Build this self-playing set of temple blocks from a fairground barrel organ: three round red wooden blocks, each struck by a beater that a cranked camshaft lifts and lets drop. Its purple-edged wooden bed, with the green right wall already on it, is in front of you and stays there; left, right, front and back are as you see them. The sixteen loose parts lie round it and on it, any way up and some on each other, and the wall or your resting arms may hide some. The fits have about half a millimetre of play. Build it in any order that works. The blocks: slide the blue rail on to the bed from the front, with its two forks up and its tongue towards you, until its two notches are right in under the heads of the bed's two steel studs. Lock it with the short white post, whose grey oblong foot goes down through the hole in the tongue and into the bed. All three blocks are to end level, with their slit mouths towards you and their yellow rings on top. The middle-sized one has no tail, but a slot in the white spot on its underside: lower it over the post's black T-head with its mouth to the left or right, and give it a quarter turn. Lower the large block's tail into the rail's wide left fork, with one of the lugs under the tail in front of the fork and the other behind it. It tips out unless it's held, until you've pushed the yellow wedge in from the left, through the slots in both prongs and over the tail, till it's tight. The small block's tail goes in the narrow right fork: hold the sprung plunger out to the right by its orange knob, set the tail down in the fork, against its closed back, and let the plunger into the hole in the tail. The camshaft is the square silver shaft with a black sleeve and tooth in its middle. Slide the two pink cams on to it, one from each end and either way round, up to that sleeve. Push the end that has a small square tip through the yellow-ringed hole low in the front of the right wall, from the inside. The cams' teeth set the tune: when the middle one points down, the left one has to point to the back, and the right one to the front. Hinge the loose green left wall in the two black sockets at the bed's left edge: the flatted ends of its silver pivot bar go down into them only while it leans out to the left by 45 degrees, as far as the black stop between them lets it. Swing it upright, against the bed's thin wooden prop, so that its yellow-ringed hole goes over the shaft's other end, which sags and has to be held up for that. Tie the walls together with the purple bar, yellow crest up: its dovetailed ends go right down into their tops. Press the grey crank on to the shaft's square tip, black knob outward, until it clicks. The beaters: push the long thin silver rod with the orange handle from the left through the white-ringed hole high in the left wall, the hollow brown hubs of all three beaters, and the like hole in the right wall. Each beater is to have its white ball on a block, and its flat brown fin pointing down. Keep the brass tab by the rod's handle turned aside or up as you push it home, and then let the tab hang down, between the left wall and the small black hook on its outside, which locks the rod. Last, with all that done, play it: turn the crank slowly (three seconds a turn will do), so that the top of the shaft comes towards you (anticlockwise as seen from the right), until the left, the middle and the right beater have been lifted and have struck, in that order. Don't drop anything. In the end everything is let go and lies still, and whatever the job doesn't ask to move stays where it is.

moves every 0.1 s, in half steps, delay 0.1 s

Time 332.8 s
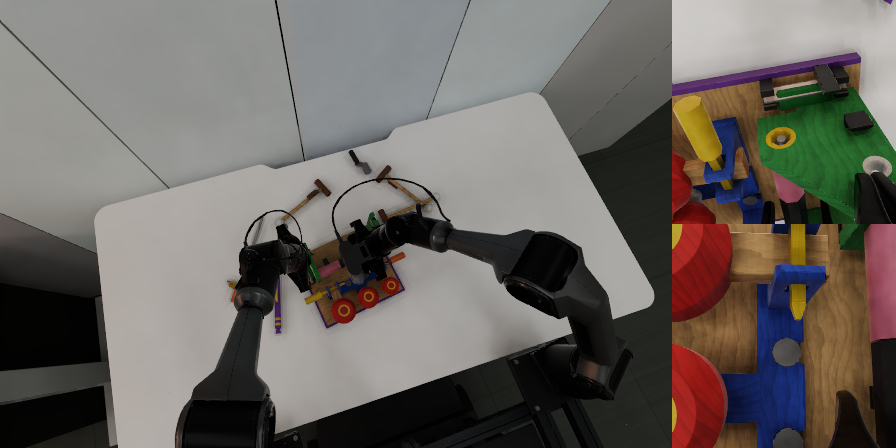C573 R510718294453588495458483589045 L485702292519595524462485591000

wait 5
R506492500 L491488497
R510482501 L481478494501500503500
R521466501 L473464504503498499500
R532458500 L466450514504494495500
R534460499 L469452542505488487500
R534464499 L476460566505484480500
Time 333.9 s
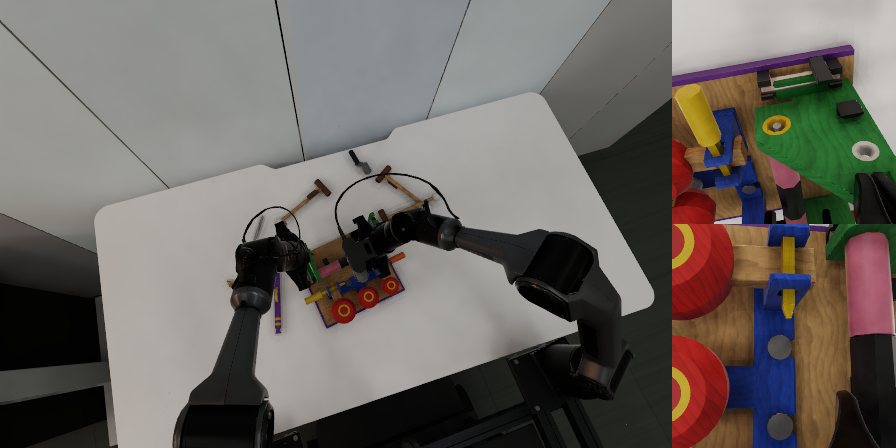C573 R512711294452588496458481589045 L485698294521595524462485591000

R530472498 L485474569505484479500
R523486495 L488492572504484476531
R516496495 L491502575503484473531
R513504494 L489506576505484474521
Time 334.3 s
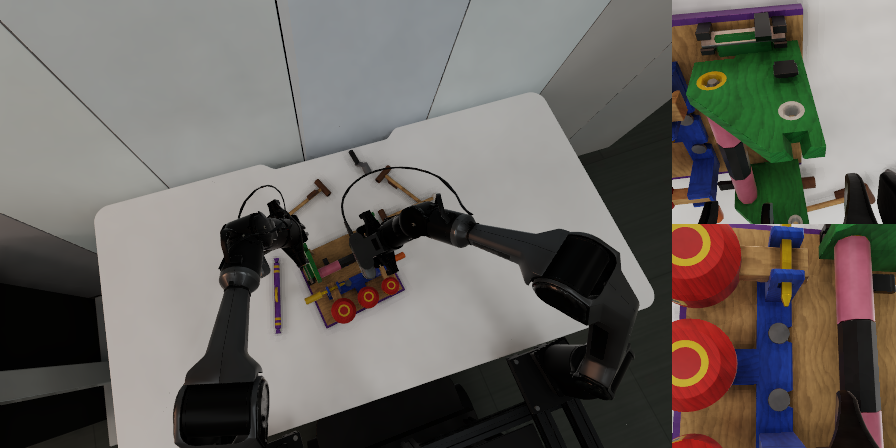C573 R515706295452588496458481589045 L485694306531591529453488588018

R510506495 L485518575505486474500
R510506495 L481530574506486475500
R510506495 L481538569506486475500
R508504496 L477548562508486477500
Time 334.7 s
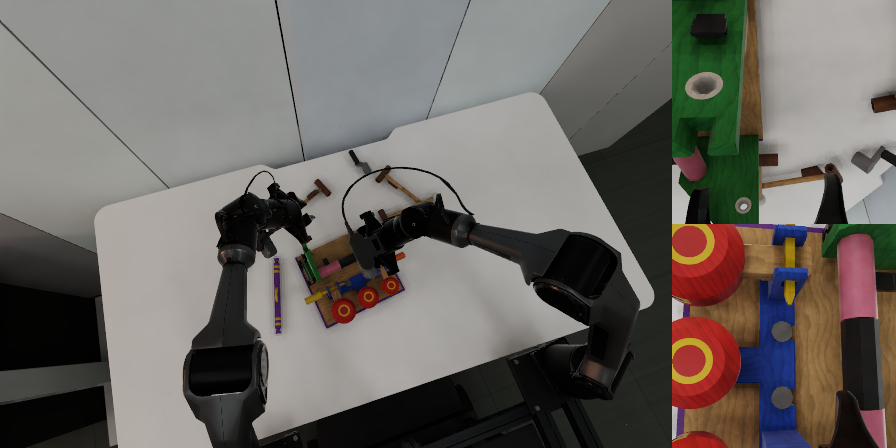C573 R515706295452588496458482589045 L487699319542585533446493584030

R504502499 L472554558509486480500
L469554555508486482500
L469536542508488488500
L467528535508488490500
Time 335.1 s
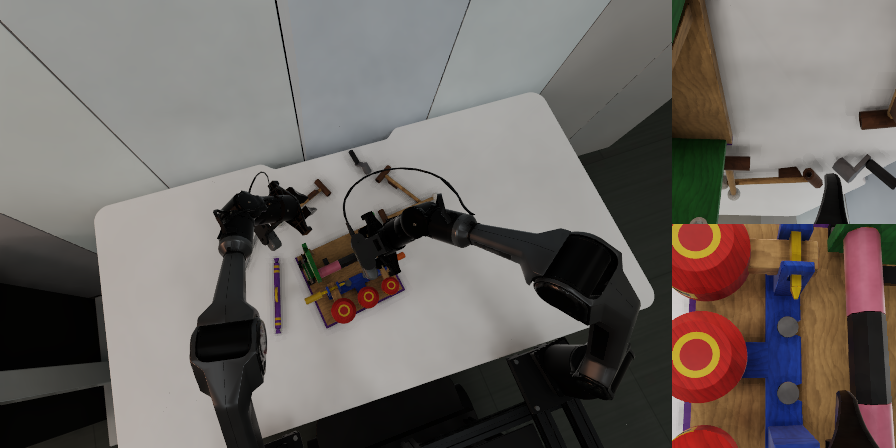C573 R516707294453588495458483589045 L487709327550578537441499581030

L464524530509488492500
L463522528508488494500
L464522524506488496500
L465516522505488498500
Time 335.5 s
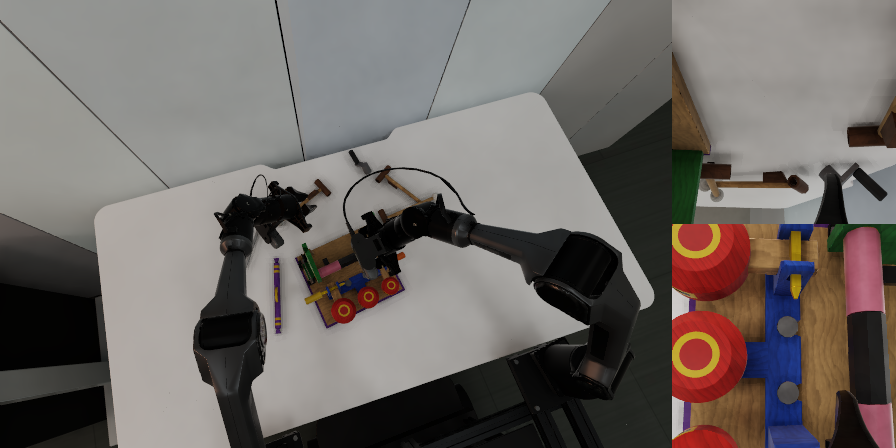C573 R516707294453588495458483589045 L486714330552575540438501579030

L464512519505490498500
L464508517505490498500
L465508516505492498500
L465508516505492498500
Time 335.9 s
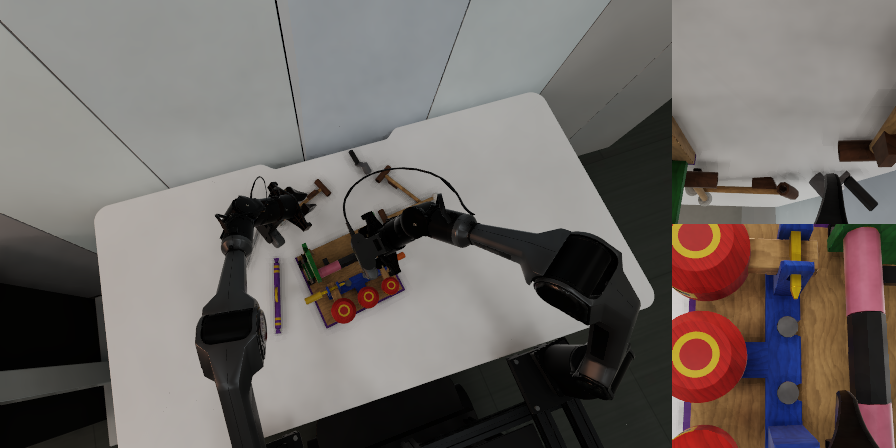C573 R516707294453588495458483589045 L486718332553574542436501577030

L465508516505492498500
L466502512504492499500
L467498510504492501500
L470494509504494501500
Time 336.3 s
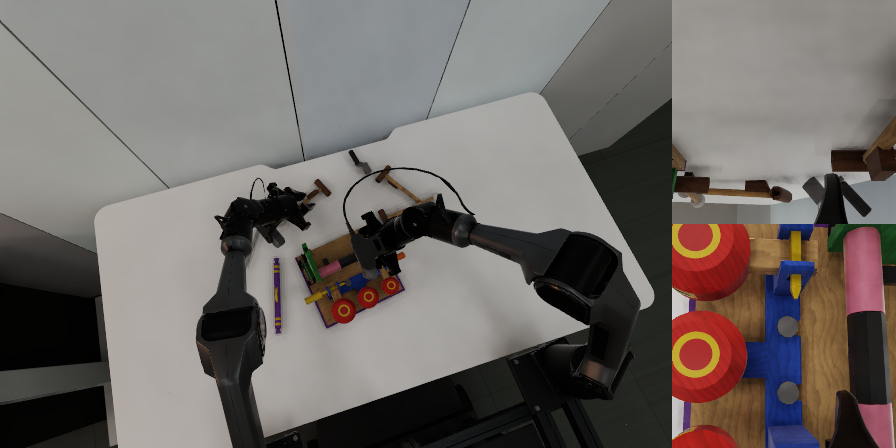C573 R516707294453588495458483589045 L485720334554572544435502576030

L470494507502494501500
L470494507502494501500
L470494507502494501500
L475494504
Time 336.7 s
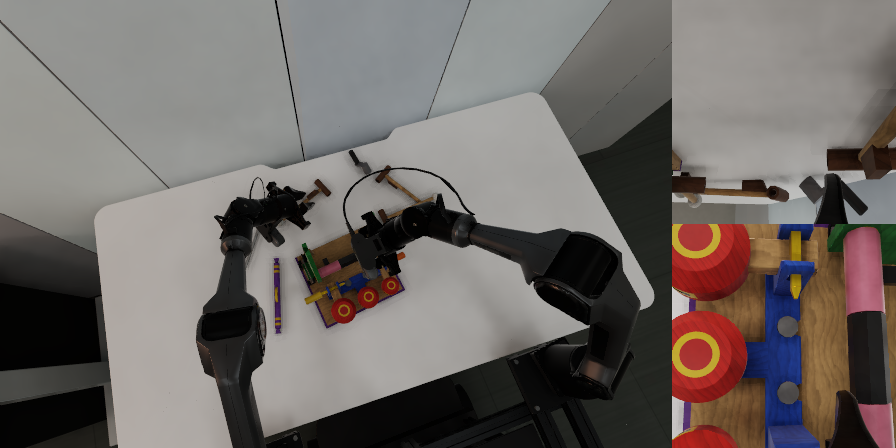C573 R516707294453588495458483589045 L484720334553572544435501576030

L482496502
L491496501
L497496501
L502496501
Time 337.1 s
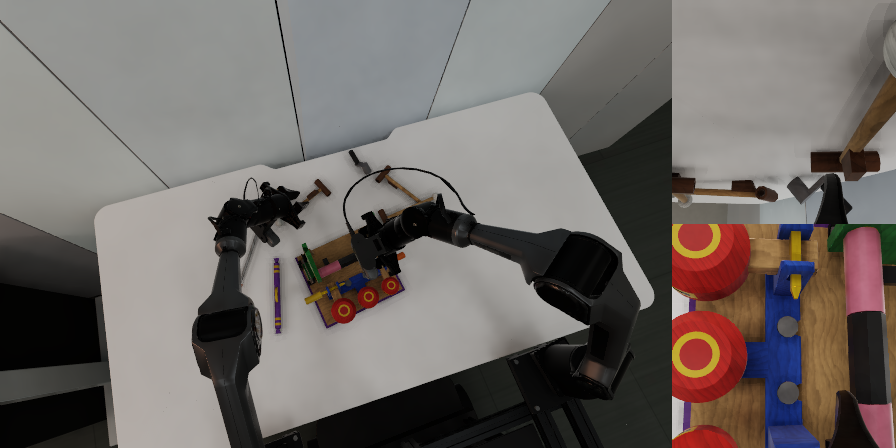C573 R516707294453588495458483589045 L481719334552572546433501574030

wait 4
L505502504
L508506507
L508508507
L511516506
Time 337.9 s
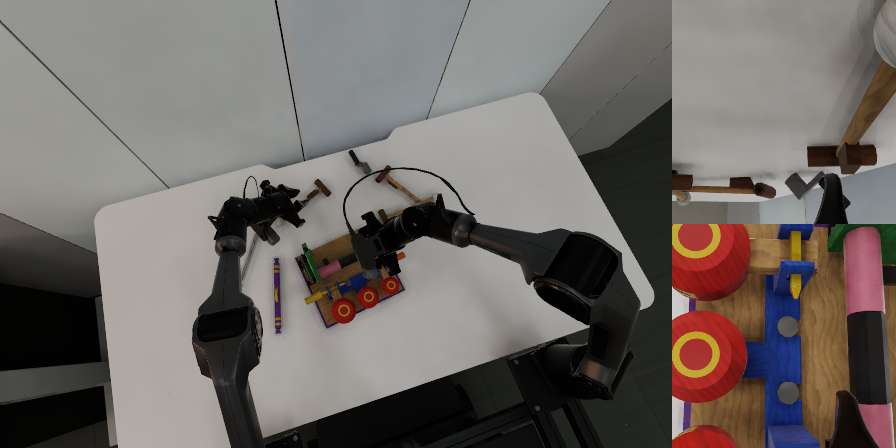C573 R516707294453588495458483589045 L481718336552571547433500575030

L513524505498500499500
L512524502
L512526502
L512524502
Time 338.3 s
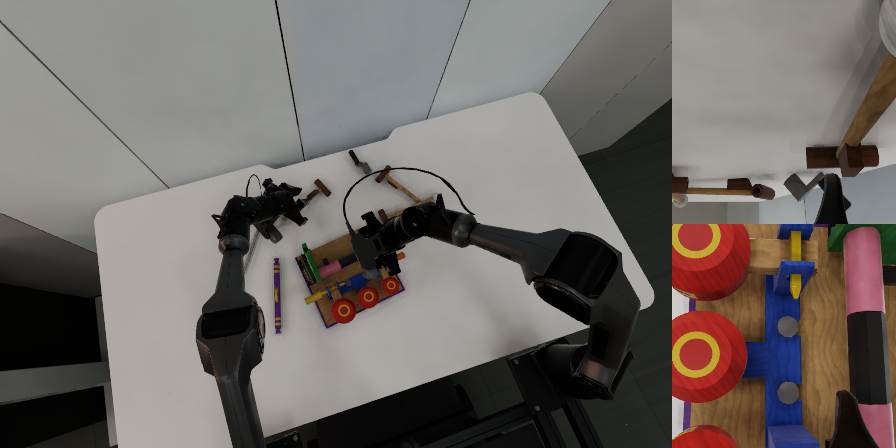C573 R516707294453588495458483589045 L483719337552571547434499575030

L511524504
L511526504
L513526505
L512526502
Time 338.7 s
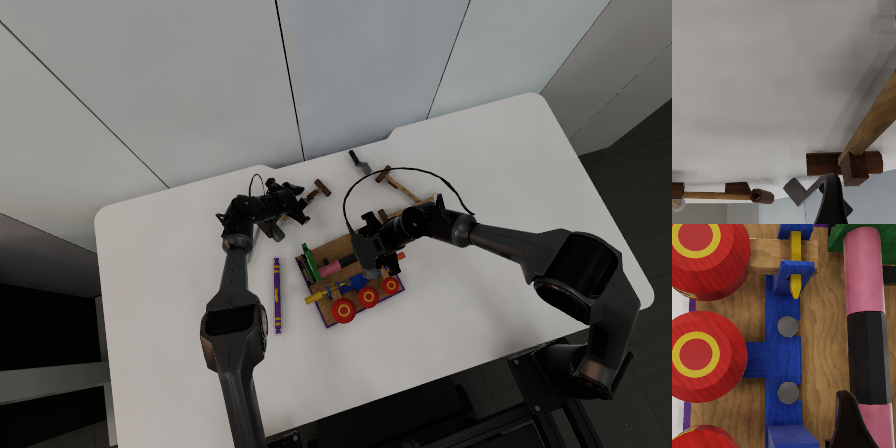C573 R516707294453588495458483589045 L484721338552571548433499575030

L512526502
L511528504
L511526504
L509522499
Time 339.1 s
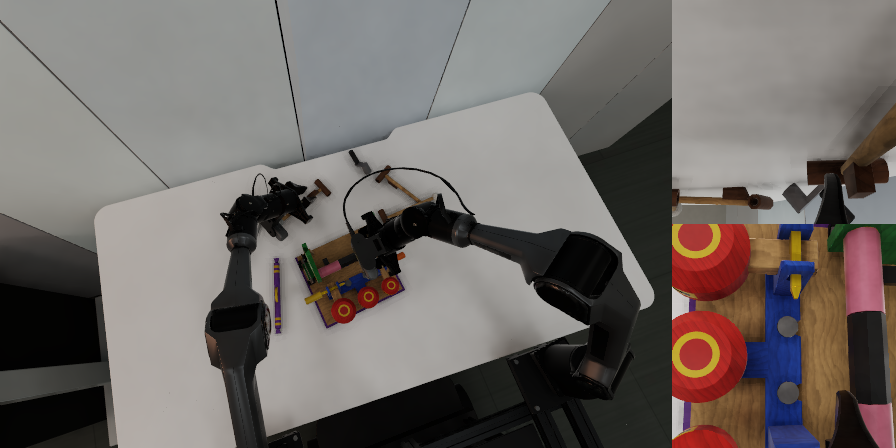C573 R516707294453588495458483589045 L486723340552571548433499574030

L506520496
L504516495
L501516496
L502516494
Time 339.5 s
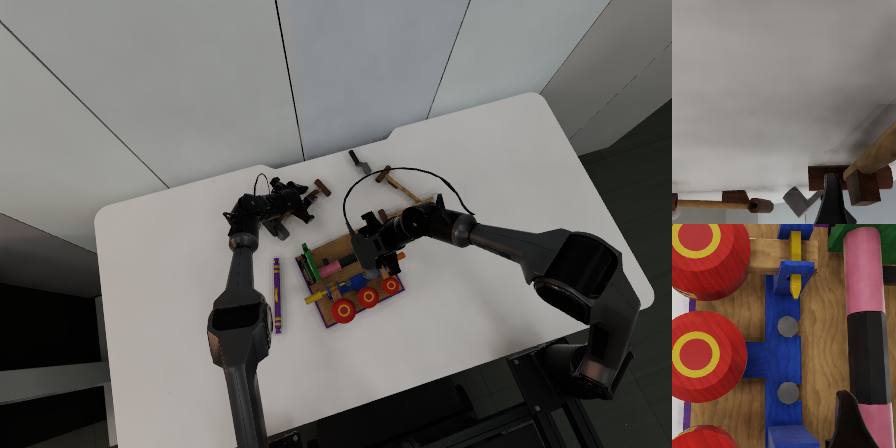C573 R516707294453588495458483589045 L486724340552571548433499575030

L502514494
L502512494
L501510496
L501506496
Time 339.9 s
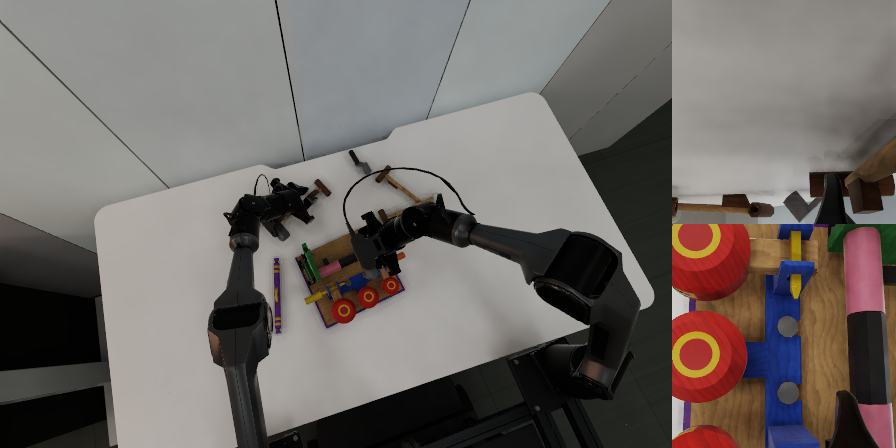C573 R516707294453588495458483589045 L486725340552571547433500575030

L501504498
hold
L500500500500500500470
L500500500500500500470
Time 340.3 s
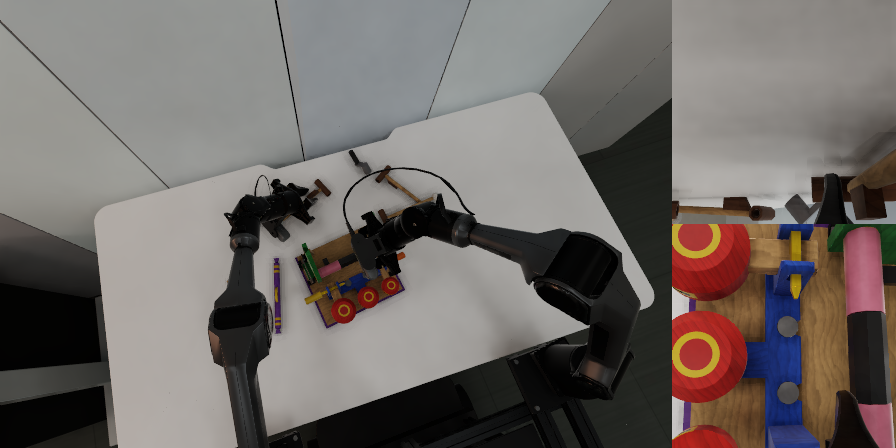C573 R516707294453588495458483589045 L486726340552572547433500575023

L500500500500500500484
L500500500500500500493
L500500500500500500493
L500500500500500500493
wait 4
R507494498494508500493 L500488500
R511486498487516502493 L500476500
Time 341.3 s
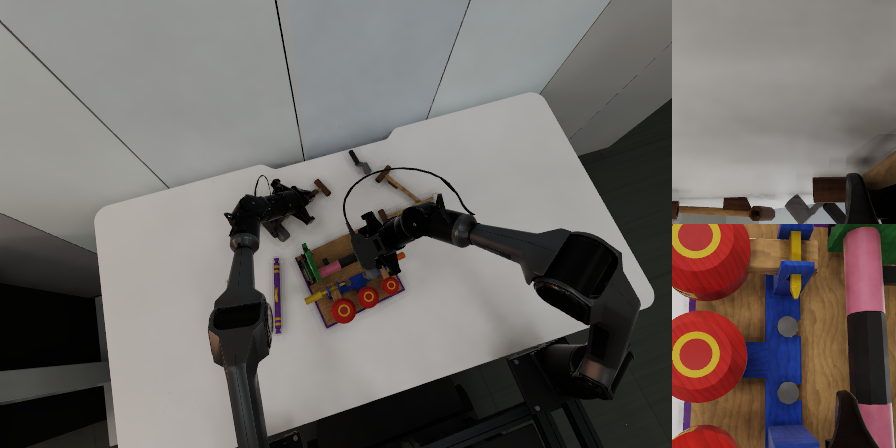C573 R516707294453588495458483589044 L486726339552572547433500575008

R518480498480526504500 L500458500
R523476495473532506500 L500440500
R525472494468536506500 L496448501507502511493
R523470493466538507500 L490466499508506520493
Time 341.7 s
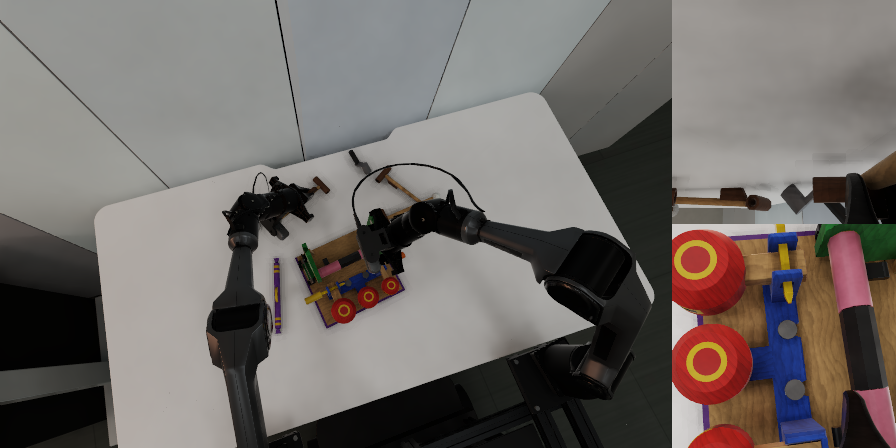C573 R519703295451587493470491595039 L486721340551572547433499574008

R523468493464540507500 L482484498513510530493
R522466493464538507500 L475488500516512539493
R522466493464538507500 L468484502519514542493
R522466493465538509500 L467476504521514545493
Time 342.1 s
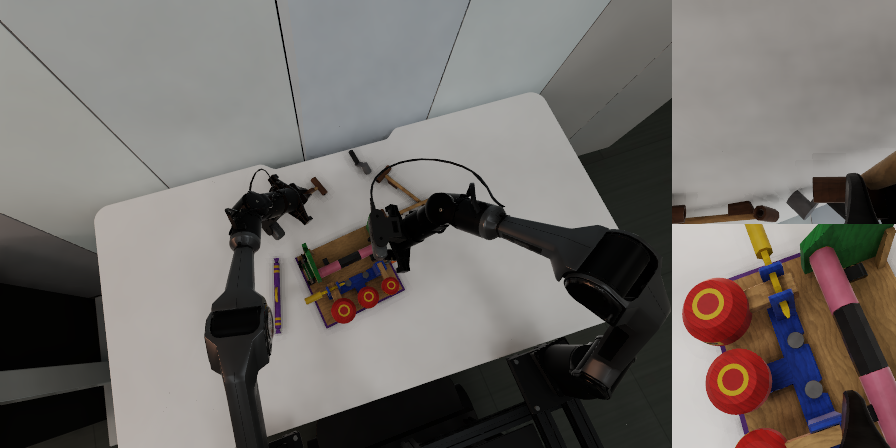C573 R523697294446583489491508599039 L484720338542577548438486577008

R520466492465538509500 L469470504521516545493
R520464492463538509500 L470468502521518545493
R520462492463536511500 L472464503522520546493
R520462492463536511500 L473462504522520546493
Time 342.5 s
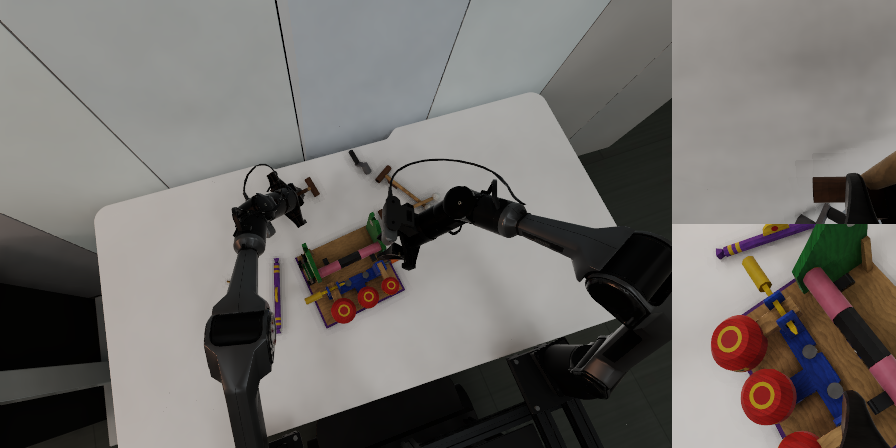C573 R526691294440579486511526596039 L479718338528581552451466580008

R519462494465536511500 L475458504522522546493
R516462495465536511500 L478454503523522544493
R516460495464534513500 L480452502523524544493
R516460495461534514500 L484448503524524542493
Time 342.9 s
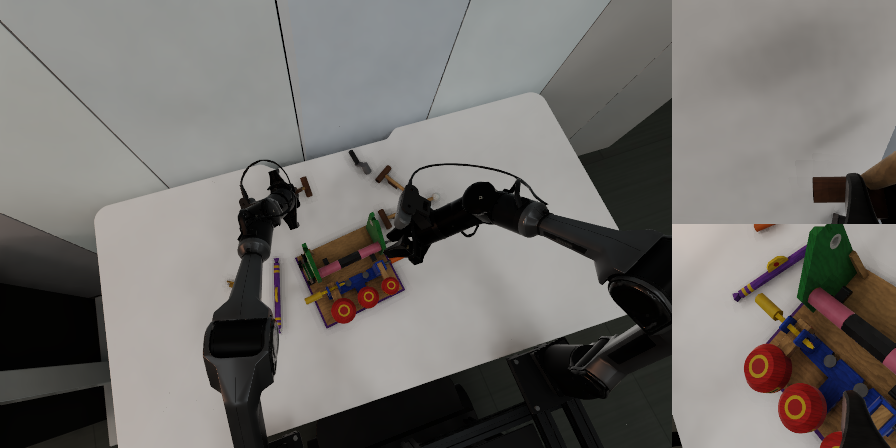C573 R529685294433572485528544585039 L476713337516580558470448580008

R518458496461534514500 L488446504524526542493
R518458498461534514500 L490444503524526542493
R518456498463532515500 L495442502524528542493
R518456498463532517500 L497440501524528542493
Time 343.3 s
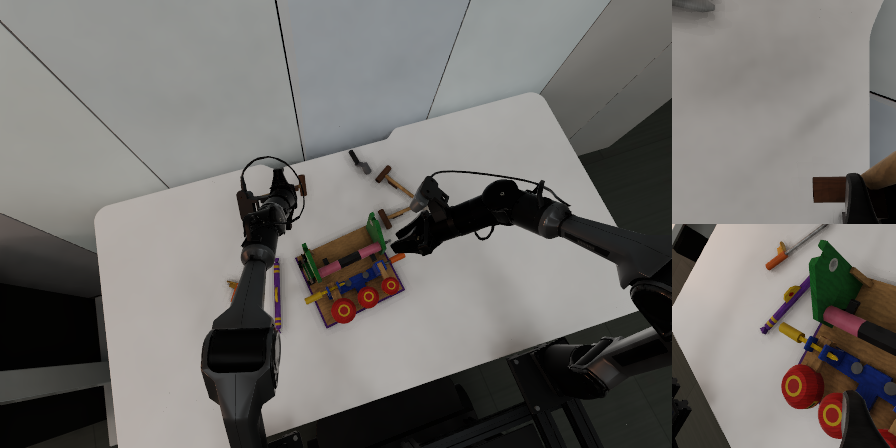C573 R533678294425564486540561568039 L474708337508576564493436577008

R517456499463532517500 L502438501524528542493
R517456499462532519500 L506436500524530540493
R518454502462532519500 L511436499524530540493
R518452502463530521500 L513436498525530538493
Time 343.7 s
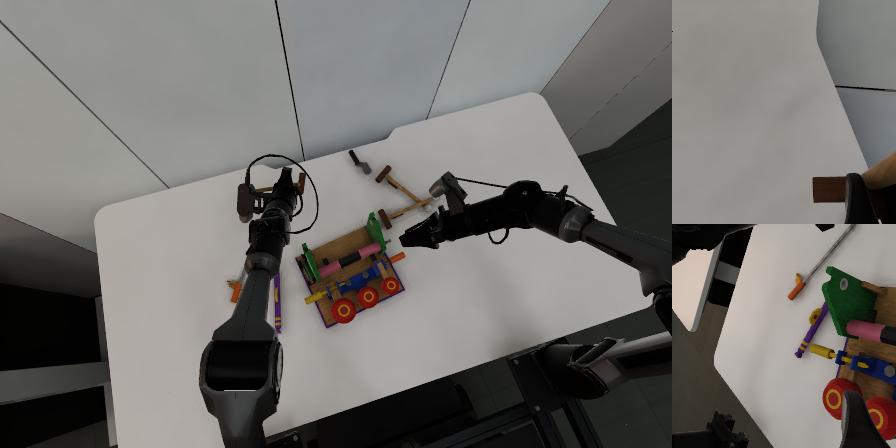C573 R536671294417555489544576547039 L475701335503570571519430569008

R513468500474520514500 L518436496527532539493
R505484498487510508500 L523434495527534539493
R501496498494504504500 L528434493526534536493
L531432489526534534493
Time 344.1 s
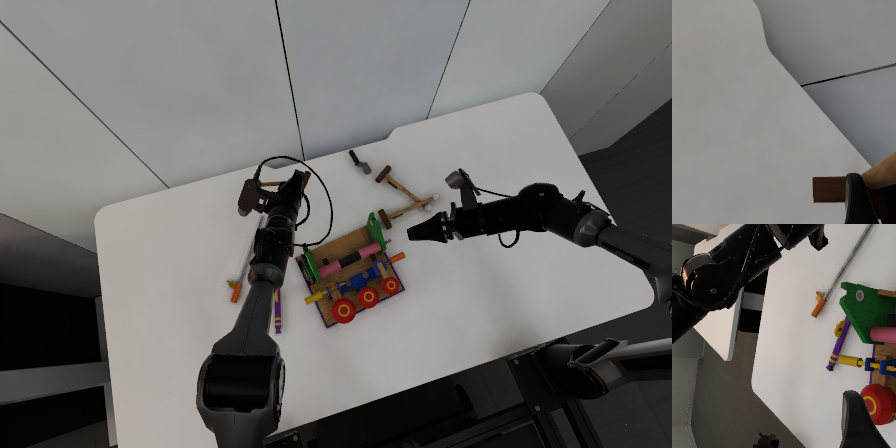C573 R538666295413548492544584533039 L478693334503562578543429555008

L534434486526534534493
L539436484527534532493
L544436481527536532493
L548438478527536532493
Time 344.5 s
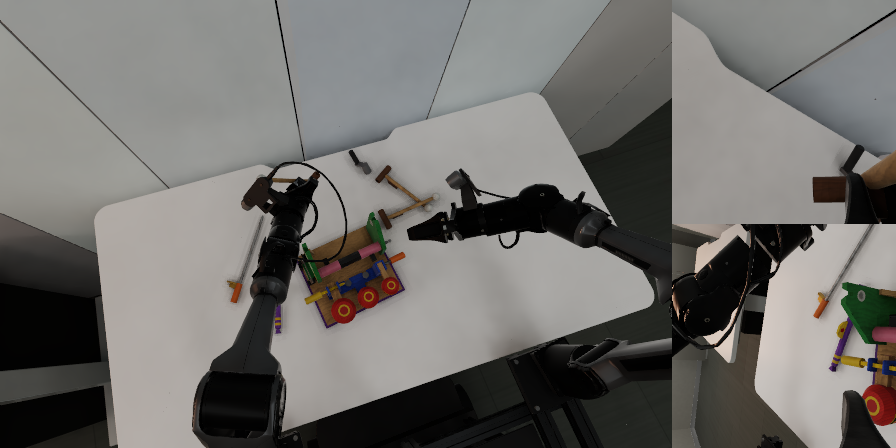C573 R538666295412548492543585531039 L483686331508554584564433537008

L549438474527538532493
L553440469528538531493
L556442466528538529493
L559444463528538529493
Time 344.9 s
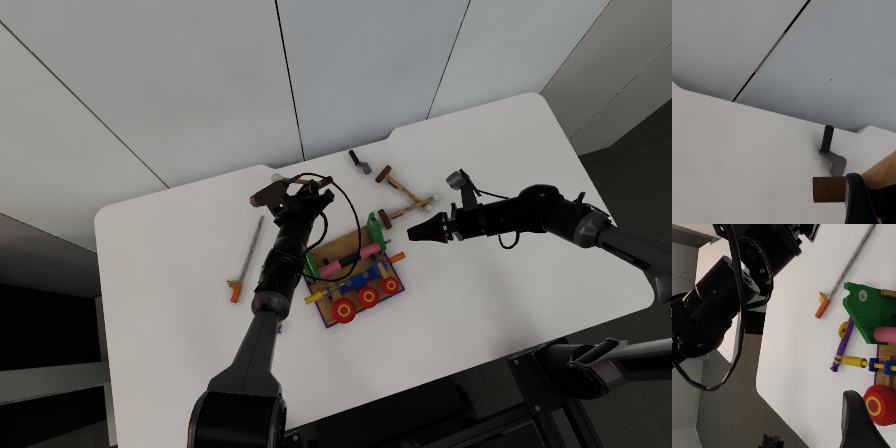C573 R538666295412547492543585531039 L491679326518546587579441515008

L561446457529538527493
L562448454529538527493
L564450448527540526493
L565452444528540524493
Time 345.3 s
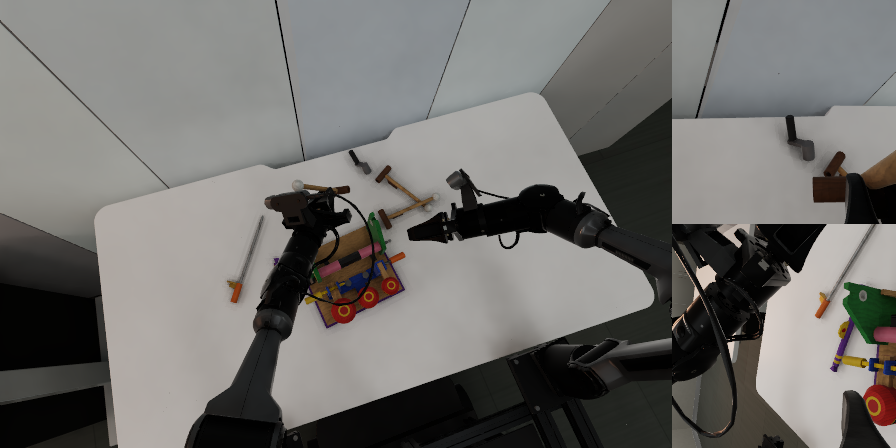C573 R538666295412547492543585531039 L500673319530538587588452491008

L566456438528540522493
L567458434528540522493
L548466453520528515493
L543470453519528513493
